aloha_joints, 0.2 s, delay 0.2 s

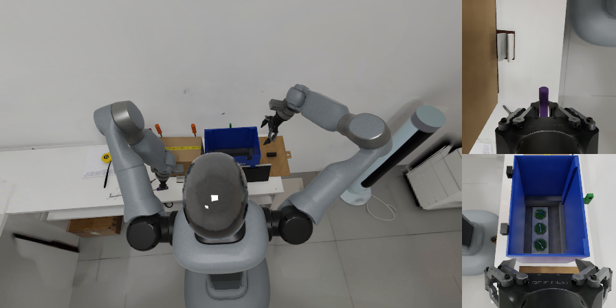R joints -121 -47 67 88 59 -10 -59, 495 -208 302, -1 41 -91, 100 2 0, 101. L joints 128 74 -33 -115 -82 26 7, 325 319 94, -2 25 -97, -100 -7 0, 16. Camera -182 -24 1323, 49 -2 -87, -4 -100 0
[2.226, 1.293, -0.574, -2.010, -1.431, 0.445, 0.116, 0.16, -2.110, -0.812, 1.170, 1.528, 1.033, -0.179, -1.034, 0.99]

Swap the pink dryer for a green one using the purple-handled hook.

[2.387, 1.338, -0.589, -1.943, -1.470, 0.514, 0.016, 0.00, -2.110, -0.812, 1.170, 1.528, 1.033, -0.179, -1.034, 1.00]
